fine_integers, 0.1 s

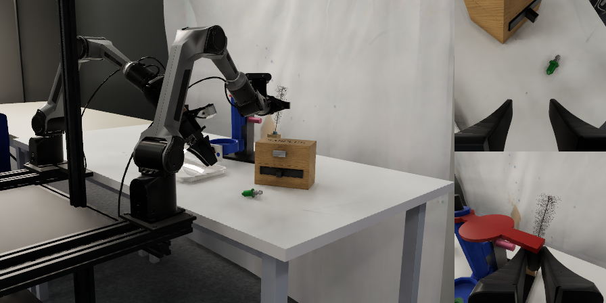R 529 -102 197, 85 51 -12, 52 -85 2, 17. L 221 -195 84, 38 -46 -81, -47 -84 26, 46. Camera -523 -1103 349, 65 73 -20, 75 -66 0
52873,-10221,19653,-20402,-5891,-18154,1664,22109,-19515,8407,26057,-5628,6854,4637

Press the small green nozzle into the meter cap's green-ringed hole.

52875,-10222,19663,-20397,-5890,-18158,0,22591,-22519,8221,24920,-8123,7874,3762
